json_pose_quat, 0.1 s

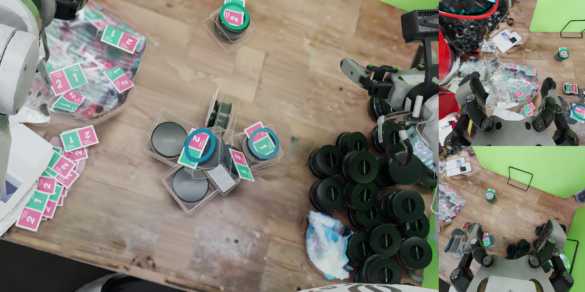R 458 -254 242, 81 9 -59, 12 -99 2, 120. L 543 232 261, 78 -21 -59, -27 -96 -2, 111. Camera 148 201 861, 25 -28 -92, -8 -96 27
{"right": {"position": [0.458, -0.254, 0.242], "rotation": [0.021, -0.889, -0.059, -0.454], "gripper": 0.120}, "left": {"position": [0.543, 0.232, 0.261], "rotation": [0.054, 0.882, -0.127, 0.451], "gripper": 0.111}}

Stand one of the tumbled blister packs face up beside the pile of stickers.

{"left": {"position": [0.523, 0.209, 0.250], "rotation": [0.081, 0.874, -0.195, 0.437], "gripper": 0.110}}
